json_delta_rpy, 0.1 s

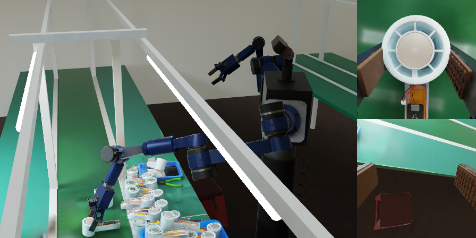R 324 -502 408, 77 2 -63, 31 -88 35, 75. L 729 440 50, 40 23 -89, 51 -86 1, 53. Base. Camera 153 1874 1104, 14 -92 -37, -99 -15 0

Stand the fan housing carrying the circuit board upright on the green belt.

{"left": {"grip": 1.00}}
